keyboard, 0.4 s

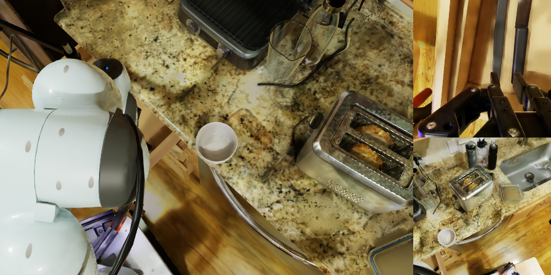R -231 1069 308, -7 99 -14, 55 16 82, 23. Camera 1018, 0 96 28, 100 0 0

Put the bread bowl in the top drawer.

> d1 r1 w1 x1
